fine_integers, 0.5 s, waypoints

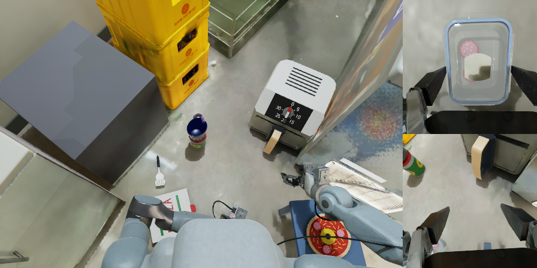R 365 -330 294, 51 19 -84, 14 -98 -14, 79. L 181 -112 47, 21 -9 -97, -42 -91 0, 91. Camera 74 31 1449, 37 2 -93, 2 -100 -1
36499,-33030,29444,-28501,-1423,-8091,7925,18142,-11228,4728,30057,-6641,3430,9132

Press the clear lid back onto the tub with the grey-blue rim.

42818,-31512,28334,-29172,1617,-8242,8012,18068,-11374,4726,30038,-6635,3406,5076
